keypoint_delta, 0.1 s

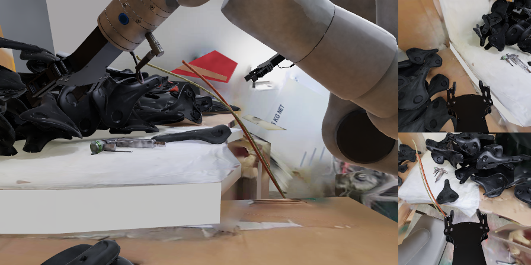R 179 34 1184, -80 58 -13, -15 1 99, 71. L -199 37 495, -72 58 38, 47 -1 88, 71. Camera 219, 0 19 98, 100 0 0

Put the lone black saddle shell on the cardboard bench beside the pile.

R495502499504501498499498497
